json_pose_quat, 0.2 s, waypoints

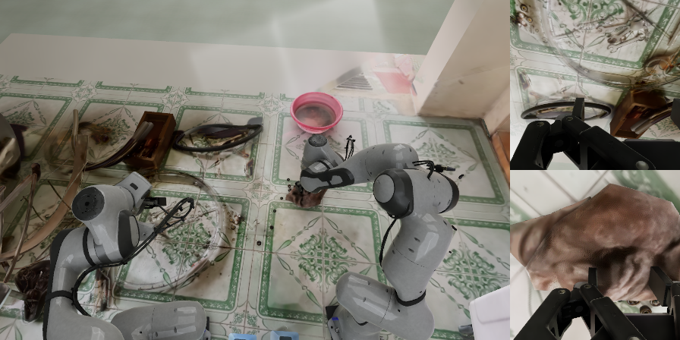R 564 -230 41, 0 1 -100, -53 85 1, 58. L 351 363 392, 47 -2 -88, 1 100 -1, 88. Camera -125 32 1241, 56 -2 -83, -8 -100 -2
{"right": {"position": [0.564, -0.230, 0.041], "rotation": [0.003, -0.275, 0.962, 0.004], "gripper": 0.058}, "left": {"position": [0.351, 0.363, 0.392], "rotation": [0.240, 0.002, 0.971, -0.008], "gripper": 0.088}}

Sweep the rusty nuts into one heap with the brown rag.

{"right": {"position": [0.496, -0.226, 0.027], "rotation": [-0.002, -0.284, 0.959, 0.003]}}
